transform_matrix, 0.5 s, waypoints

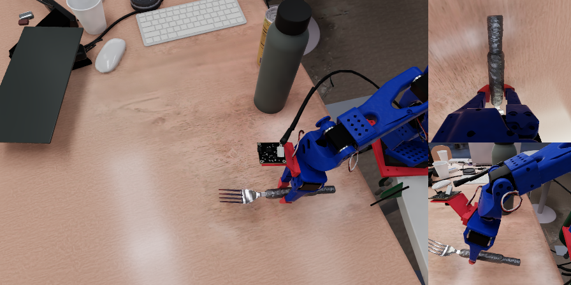R 233 138 67, 29 19 -94, -14 98 15, 18. Camera 350 320 605, 3 -45 -89, -100 -7 0
matrix: -0.947 -0.143 0.288 0.233 -0.091 0.978 0.186 0.138 -0.309 0.149 -0.939 0.067; gripper: 0.018

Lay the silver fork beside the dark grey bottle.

matrix: -0.946 -0.039 0.322 0.234 -0.004 0.994 0.111 0.062 -0.325 0.103 -0.940 0.058; gripper: 0.000
